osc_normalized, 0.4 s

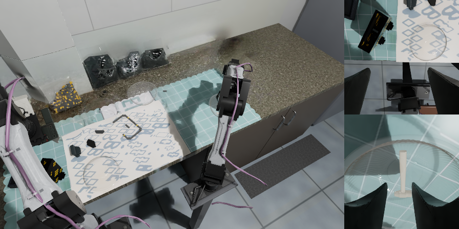R 319 -517 46, 9 -17 -98, -89 -45 0, 36. L 277 279 305, 47 2 -88, 3 -100 0, 87. Camera -218 61 901, 55 -28 -79, -45 -89 0

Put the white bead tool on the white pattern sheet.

[-0.002, -0.008, -0.064, -0.002, -0.005, -0.003, 0.18, 0.000, 0.000, 0.000, 0.000, 0.000, 0.000, -1.00]
